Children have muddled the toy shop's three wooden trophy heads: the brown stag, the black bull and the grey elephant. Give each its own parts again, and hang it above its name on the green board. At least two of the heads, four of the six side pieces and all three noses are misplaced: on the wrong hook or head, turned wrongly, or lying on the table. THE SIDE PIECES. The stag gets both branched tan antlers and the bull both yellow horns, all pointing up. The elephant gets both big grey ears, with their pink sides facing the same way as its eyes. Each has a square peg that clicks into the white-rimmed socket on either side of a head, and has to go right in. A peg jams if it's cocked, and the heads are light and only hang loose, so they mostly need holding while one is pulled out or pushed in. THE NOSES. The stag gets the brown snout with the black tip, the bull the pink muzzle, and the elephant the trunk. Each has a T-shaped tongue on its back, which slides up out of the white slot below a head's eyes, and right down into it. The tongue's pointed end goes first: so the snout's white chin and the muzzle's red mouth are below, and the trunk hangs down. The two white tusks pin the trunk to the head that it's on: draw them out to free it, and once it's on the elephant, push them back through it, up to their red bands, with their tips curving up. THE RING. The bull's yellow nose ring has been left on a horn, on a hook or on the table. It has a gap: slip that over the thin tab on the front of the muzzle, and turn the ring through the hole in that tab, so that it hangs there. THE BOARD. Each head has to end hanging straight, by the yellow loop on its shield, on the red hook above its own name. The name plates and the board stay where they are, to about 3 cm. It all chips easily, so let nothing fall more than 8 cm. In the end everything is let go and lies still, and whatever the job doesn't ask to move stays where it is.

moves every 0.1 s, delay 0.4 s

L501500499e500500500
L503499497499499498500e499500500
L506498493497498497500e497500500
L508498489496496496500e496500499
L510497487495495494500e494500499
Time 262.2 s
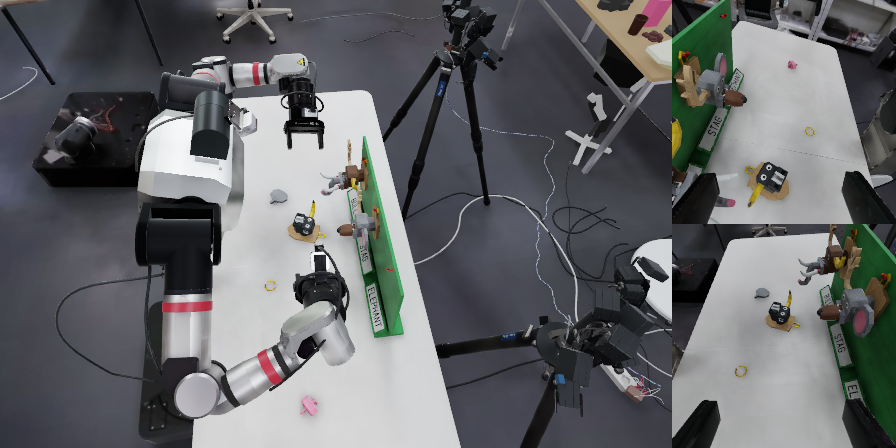C555 R484743376488558581599507510087e433711300 L473739484507549413405477479088e404708531

L512495486494494493500e494500499
L514495484493493494500e494500499
L515494483493491493500e493501499
L516493485493490493500e491500498
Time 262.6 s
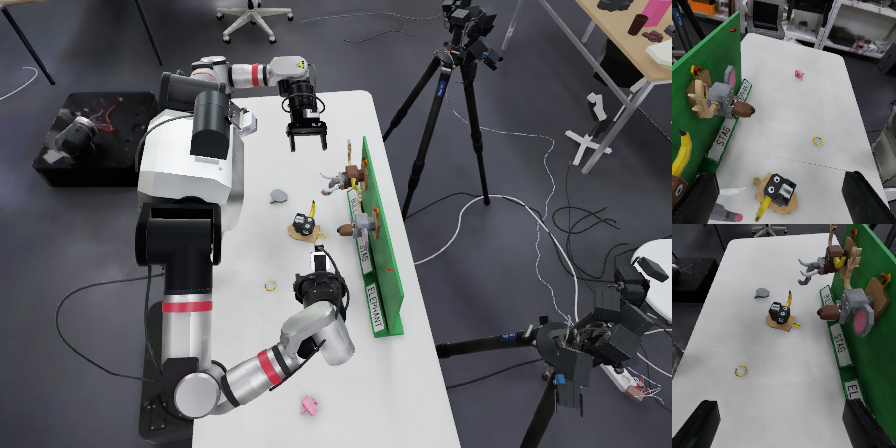C555 R484743376488558581599507510087e433711300 L477737481514544412405482475088e403708531

L517493486492489494500e492500498
L518494488492487494500e491500498
L517495491492485495500e489499498
L516497494493484497500e489499498
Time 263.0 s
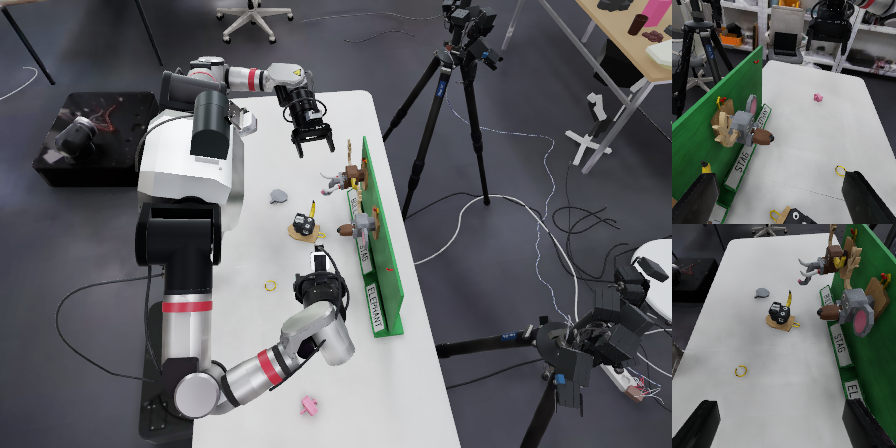C555 R484743376488558581599507510087e433711300 L483734474530533410407490465088e400708531

L515499497494484498500e489499498
L513502501495483500500e489499498
L511506504495482502500e489499497
L509509506496482503500e489499497
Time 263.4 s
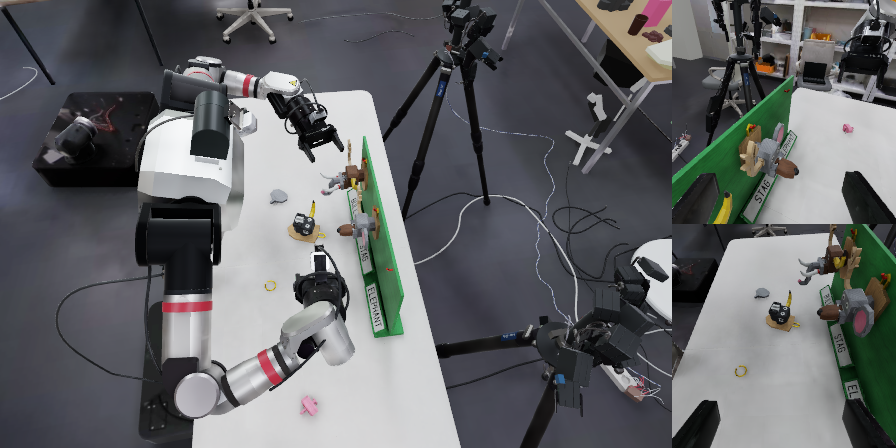C555 R484743376488558581599507510087e433711300 L492731470551519416415493447088e397708530

L506513508498483505500e490498498
L503515510499484506500e490498498
L499518511499484507500e490498498
L496520511500485508500e491498498
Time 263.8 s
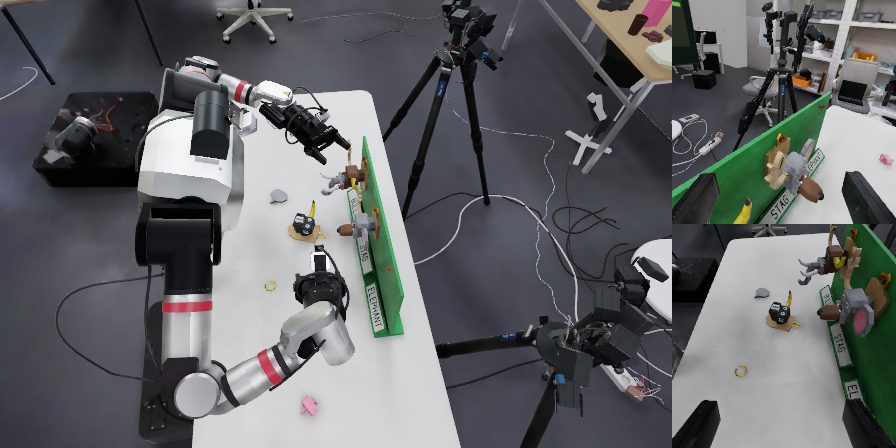C555 R484743376488558581599507510087e433711300 L498732471571514431432489427088e392707529

L494521510500487509500e492497498
L492520509501489509500e493498498
L490519508501490508500e493498498
L490517507501492508500e494498498
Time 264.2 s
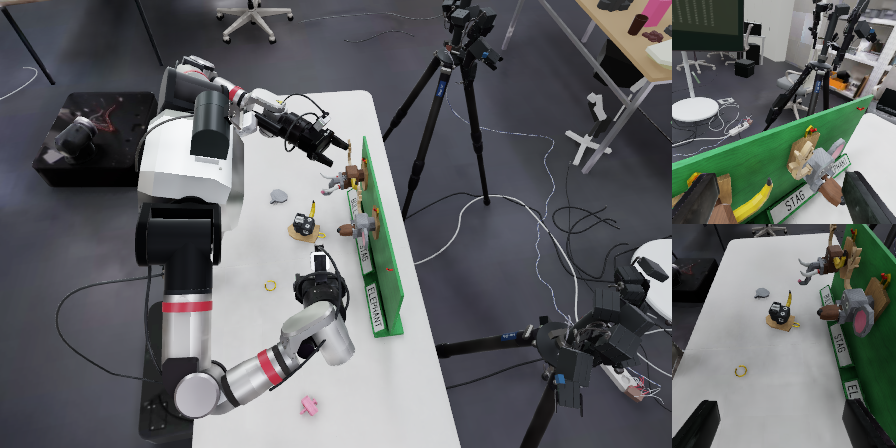C555 R484743376488558581599507510087e433711300 L500739476585520451453483413088e388707528

L491514505502494506500e496498499
L493510503500495505500e497499499
L496507502501498503500e498499499
L498503501e499500500
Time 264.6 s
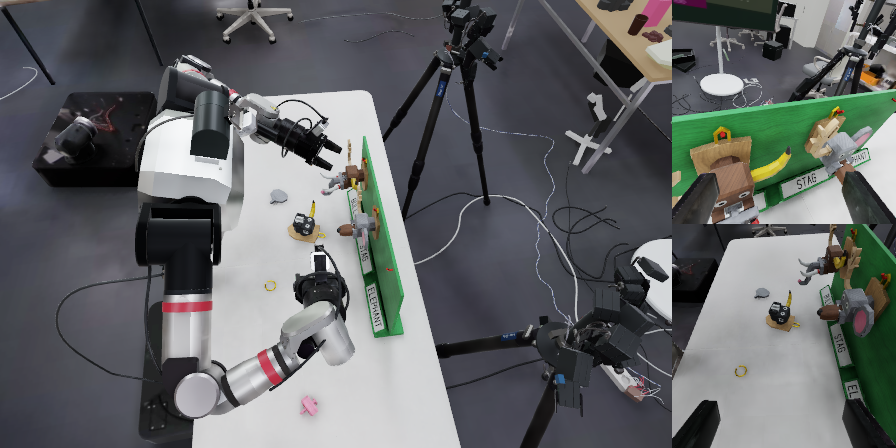C555 R484743376488558581599507510087e433711300 L497747480589531466471480407088e386706528

hold
hold
hold
hold
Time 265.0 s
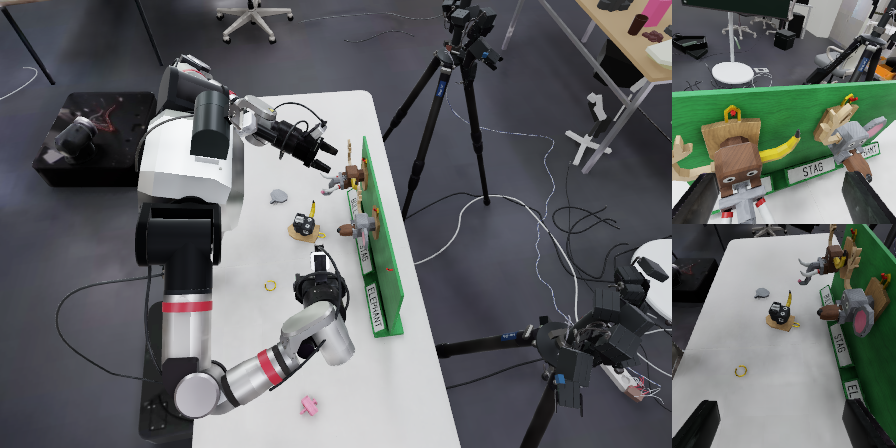C555 R484743376488558581599507510087e433711300 L495750481588537471477480405088e385705527

L501502501500499501500e501501500
L505505502500496502500e505504500
L509508504500494504500e511508501
L512512505502492505500e517511501
L512516505503490507500e522513501
L511518504503490509500e525513501
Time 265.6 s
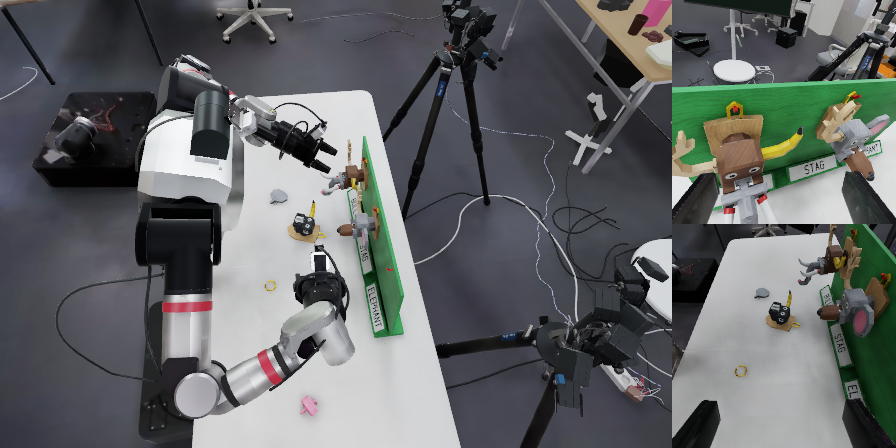C555 R484743376488558581599507510087e433711300 L495751482588538473479480404088e385706527

L509519503504491511500e527512501
L505519502506492512500e528511500
L502518501506493511500e528509500
L499515501506495510500e525507499
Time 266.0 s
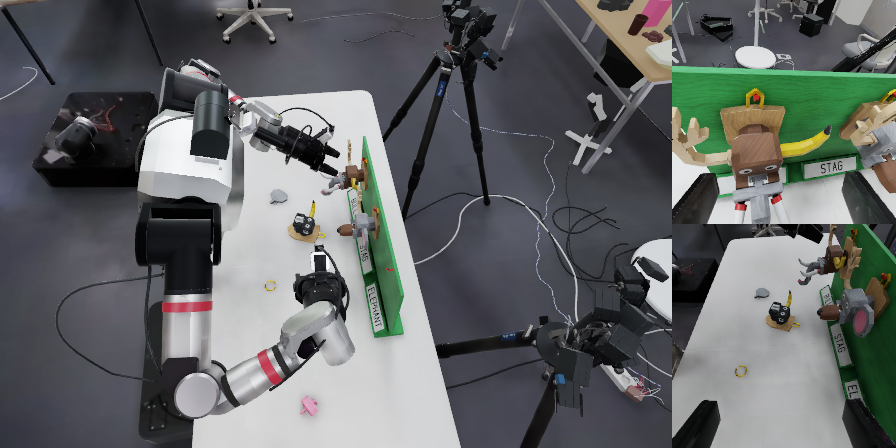C555 R484743376488558581599507510087e433711300 L499758484587548486494482402088e392710528

L498511501506496510500e522505499
L498508501505497508500e518504499
L500504500503499504500e511502499
Le504500500
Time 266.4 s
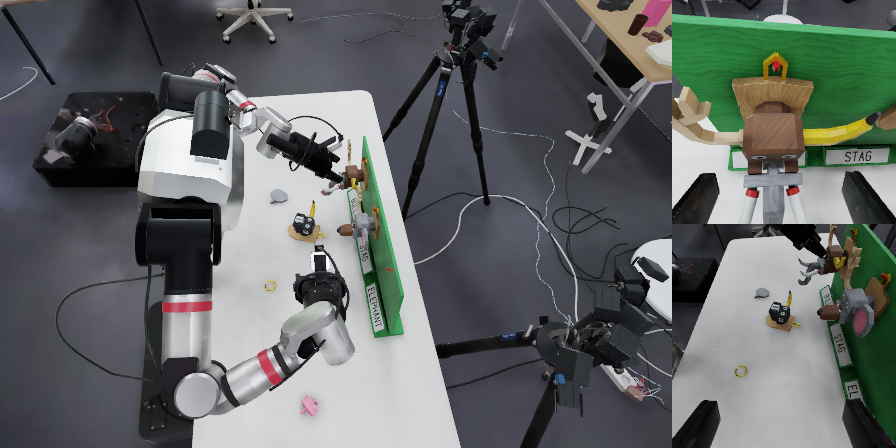C555 R484743376488558581599507510087e433711300 L499766486578563501509491401088e403714528

hold
hold
hold
hold
